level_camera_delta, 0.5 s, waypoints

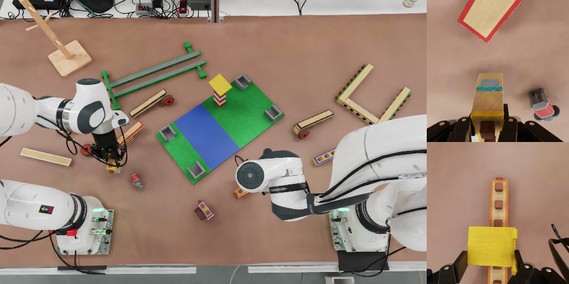R 158 966 215, 22 96 17, 53 3 -85, 66. L -404 966 275, -3 87 -50, 100 0 -6, 32. Camera 1036, -1 94 35, 100 1 0

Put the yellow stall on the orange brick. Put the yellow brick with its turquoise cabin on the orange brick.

R499501503499499501461 L500500500500500500468
